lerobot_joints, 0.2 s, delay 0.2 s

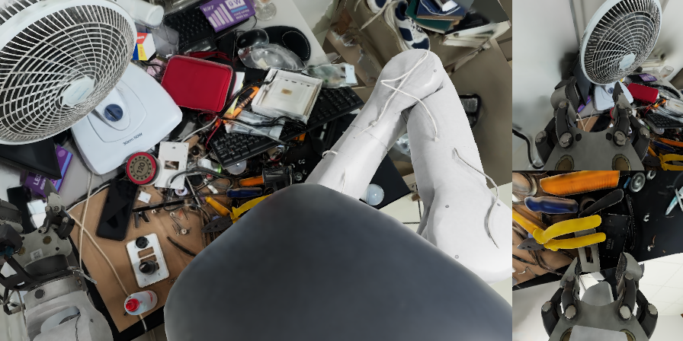R joints -7 -51 -26 -136 129 41 -82, 205 -125 77, 19 -6 -98, -52 -85 -5, 67. L joints 83 -64 -91 -138 61 7 -43, 474 210 413, 96 -26 -4, -26 -97 0, 60. Camera 166 -6 1009, 18 -15 -97, -63 -78 0
{"right_j1.pos": -7.3, "right_j2.pos": -50.6, "right_j3.pos": -25.6, "right_j4.pos": -136.0, "right_j5.pos": 129.3, "right_j6.pos": 41.3, "right_j7.pos": -82.0, "right_grip.pos": 56, "left_j1.pos": 82.9, "left_j2.pos": -64.2, "left_j3.pos": -91.0, "left_j4.pos": -138.3, "left_j5.pos": 60.5, "left_j6.pos": 7.4, "left_j7.pos": -42.9, "left_grip.pos": 50}

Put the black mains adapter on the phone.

{"right_j1.pos": -2.5, "right_j2.pos": -55.9, "right_j3.pos": -31.4, "right_j4.pos": -135.7, "right_j5.pos": 134.4, "right_j6.pos": 33.8, "right_j7.pos": -84.7, "right_grip.pos": 57, "left_j1.pos": 82.9, "left_j2.pos": -64.2, "left_j3.pos": -91.0, "left_j4.pos": -138.3, "left_j5.pos": 60.5, "left_j6.pos": 7.4, "left_j7.pos": -42.9, "left_grip.pos": 51}
